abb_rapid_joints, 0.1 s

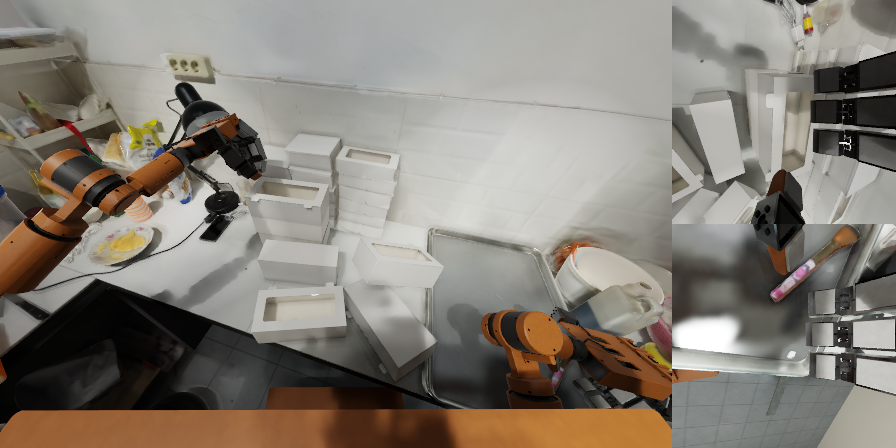R joints 94 -91 -92 -111 -86 105 45, 226 -564 59, -16 29 -94, 87 49 0, 40, tips -135 -54 130, -140 -99 129, -116 -127 127, -95 -154 115. L joints -140 -44 -54 108 -20 -35 118, 652 226 361, -19 -43 -88, 86 35 -36, 46, tips -133 60 128, -140 113 128, -116 139 128, -90 162 115. Torso joints 631. Base. Head 0 45. Camera 89 2 708, 72 -1 -70, 0 -100 0
T_ROB_R: MoveAbsJ [93.9,-90.9,-91.6,-110.5,-86.1,104.7,44.7], vmax, fine, tool0;
T_ROB_R: g_MoveTo 40.2;
T_ROB_R: Set_thumb [-135.2,-53.6,130.0];
T_ROB_R: Set_index [-139.5,-99.5,128.8];
T_ROB_R: Set_middle [-116.4,-126.8,126.7];
T_ROB_R: Set_ring [-95.2,-153.5,114.9];
T_ROB_L: MoveAbsJ [-140.4,-44.0,-53.7,108.1,-19.7,-34.9,117.8], vmax, fine, tool0;
T_ROB_L: g_MoveTo 46.0;
T_ROB_L: Set_thumb [-132.7,60.1,128.5];
T_ROB_L: Set_index [-140.5,112.7,127.7];
T_ROB_L: Set_middle [-115.5,138.9,127.6];
T_ROB_L: Set_ring [-89.9,162.2,115.5];
Set_torso [630.5];
Set_base [0.0,0.0,0.0];
Set_head [0.0,45.0];

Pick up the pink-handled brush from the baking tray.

T_ROB_R: MoveAbsJ [93.7,-90.9,-91.6,-110.0,-85.9,104.7,45.4], vmax, fine, tool0;
T_ROB_R: g_MoveTo 39.4;
T_ROB_R: Set_thumb [-135.3,-53.7,129.8];
T_ROB_R: Set_index [-139.7,-99.4,128.2];
T_ROB_R: Set_middle [-116.4,-126.8,126.5];
T_ROB_R: Set_ring [-95.1,-153.4,114.6];
T_ROB_L: g_MoveTo 45.7;
T_ROB_L: Set_thumb [-132.7,60.5,128.2];
T_ROB_L: Set_index [-140.9,113.1,127.7];
T_ROB_L: Set_middle [-116.3,139.7,127.6];
T_ROB_L: Set_ring [-90.5,162.8,115.5];
